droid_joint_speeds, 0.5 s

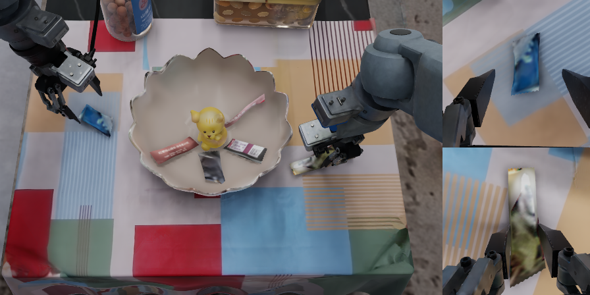R joints 68 65 -130 90 58 2 -51, 483 -203 15, -5 15 -99, 94 33 0, 29. L joints 127 62 -63 -58 -56 -25 76, 568 226 59, -15 -27 -95, -86 51 0, 65. Camera 149 -1 868, 39 -2 -92, -1 -100 2

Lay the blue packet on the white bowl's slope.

[0.00, 0.00, 0.00, 0.00, 0.00, 0.00, 0.00, 1.00, -0.01, 0.04, 0.08, 0.02, -0.08, -0.03, -0.02, 0.35]
